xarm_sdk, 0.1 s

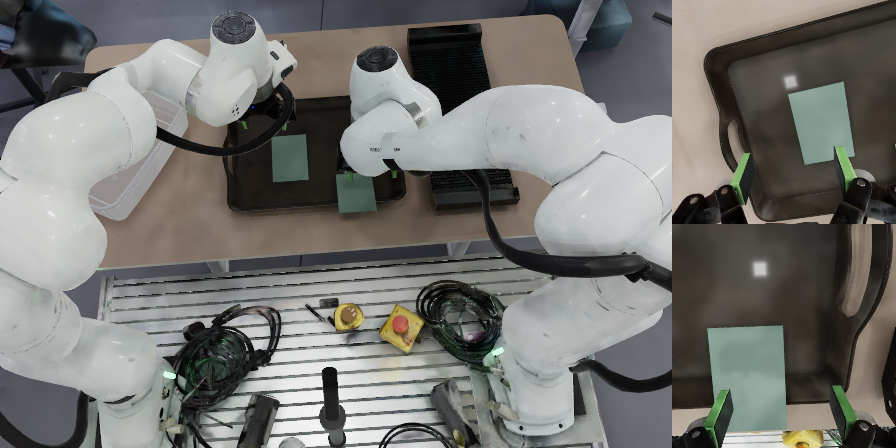R 376 -109 199, -9 0 -100, 1 -100 0, 87. L 487 109 255, 13 -2 -99, -11 -99 1, 76. Camera -239 -13 1327, 41 -1 -91, -7 -100 -2
right.set_servo_cartesian([375.7, -109.4, 199.5, 179.9, 5.0, 0.5])
right.set_gripper_position(843)
left.set_servo_cartesian([487.5, 109.0, 255.1, 179.4, -7.7, -6.4])
left.set_gripper_position(733)

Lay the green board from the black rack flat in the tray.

right.set_servo_cartesian([374.7, -96.9, 192.9, 179.9, 4.9, 0.5])
left.set_servo_cartesian([496.5, 158.3, 295.6, 178.1, -5.8, -10.2])
left.set_gripper_position(438)
